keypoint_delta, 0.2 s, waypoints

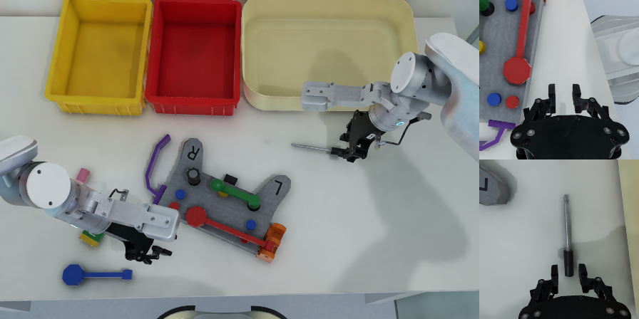R 230 806 351, -21 98 4, 18 0 98, 27. L -98 788 158, 59 80 -14, -22 0 -97, 21. Camera 857, 3 93 37, 100 -3 0

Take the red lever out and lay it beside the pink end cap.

R501498500499500498501500506 L559492527492498484502498491
